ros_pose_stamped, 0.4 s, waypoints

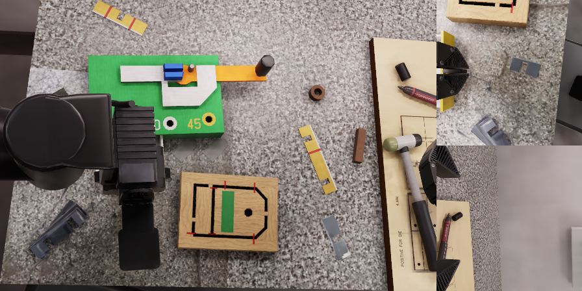R 475 -346 187, 93 22 -30, 23 -97 -2, 103. L 275 83 29, 1 0 -100, -38 92 0, 6. Camera 142 55 866, 28 -9 -96, 30 -94 18
right_pose: {position: {x: 0.4750, y: -0.3465, z: 0.1865}, orientation: {x: -0.802, y: -0.088, z: -0.586, w: 0.075}}
right_gripper: {position: 0.1030}
left_pose: {position: {x: 0.2751, y: 0.0830, z: 0.0291}, orientation: {x: -0.194, y: 0.981, z: -0.002, w: 0.003}}
left_gripper: {position: 0.0061}

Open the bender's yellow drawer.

left_pose: {position: {x: 0.2596, y: 0.0772, z: 0.0289}, orientation: {x: -0.193, y: 0.981, z: -0.002, w: 0.001}}
left_gripper: {position: 0.0000}
